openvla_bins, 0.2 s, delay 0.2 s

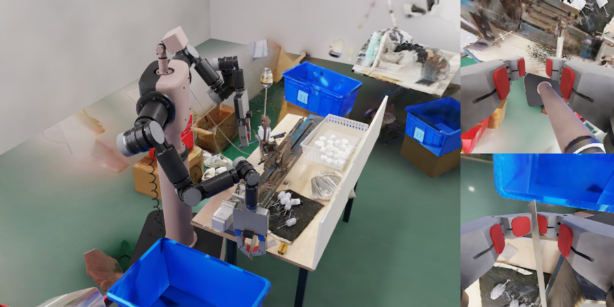R 86 437 1762, 0 83 56, -94 -19 29, 0. L 83 -60 2101, 13 90 42, -24 44 -86, 51. Camera 1346, 0 -83 -56

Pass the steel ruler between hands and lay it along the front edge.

128 128 128 128 128 128 0 128 128 128 128 128 128 132
